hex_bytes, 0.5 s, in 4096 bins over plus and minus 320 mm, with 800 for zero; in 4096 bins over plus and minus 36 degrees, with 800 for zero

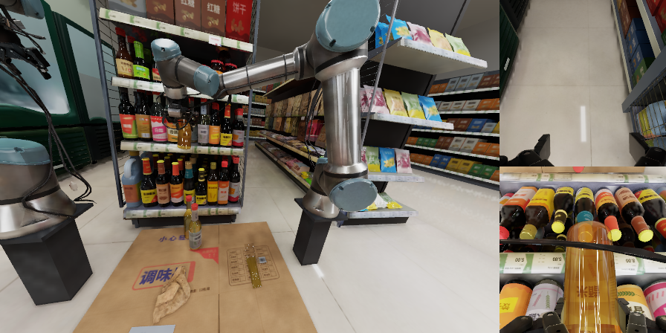R -300 65 684, -13 76 64, -98 0 -20, 57. L -896 -76 657, -10 88 47, 98 0 21, 88. Camera 641, 3 31 95, 99 -10 0

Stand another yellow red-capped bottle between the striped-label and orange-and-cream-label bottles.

7247FE8188076AB7FFCBD800800800800800800000
